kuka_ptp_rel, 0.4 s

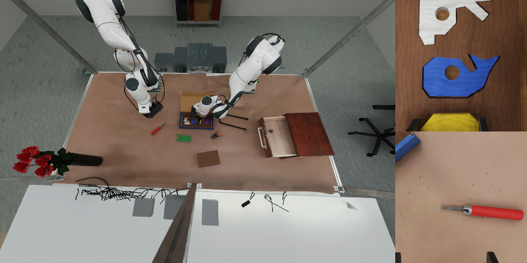R joints 4 -6 21 -137 3 131 -26, 434 -320 222, 0 0 -100, 76 -65 0, 81. L joints -21 40 -27 -111 25 153 28, 410 21 30, 0 -20 -98, -100 3 -1, 56. Camera 854 35 1063, -31 -2 -95, -2 100 -1

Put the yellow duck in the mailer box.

R: GRIP(80.2)
L: PTP_REL {A1 0.36, A2 0.13, A3 -0.38, A4 -0.02, A5 0.56, A6 0.03, A7 -0.44}
L: GRIP(16.9)
